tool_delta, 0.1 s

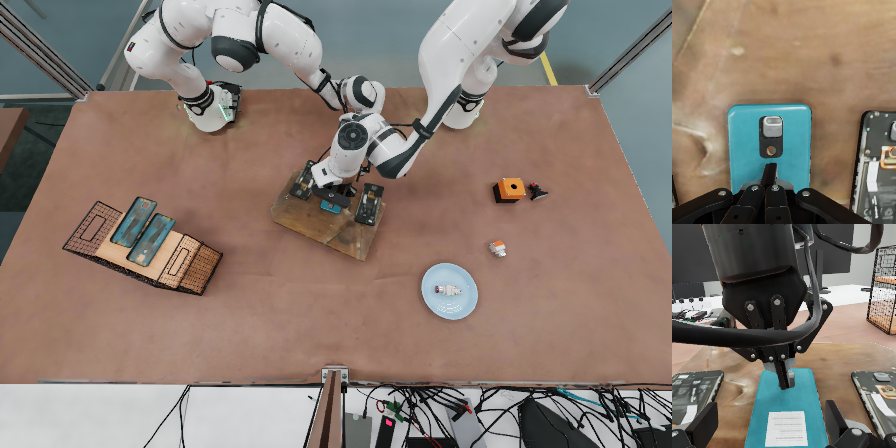R 15 831 485, -35 26 -90, -93 1 37, 89. L -17 843 427, -14 99 9, -91 -17 37, 0. Camera 934, -2 94 35, 100 2 0

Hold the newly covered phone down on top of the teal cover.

R503512521498475500501 L509503514499502500499
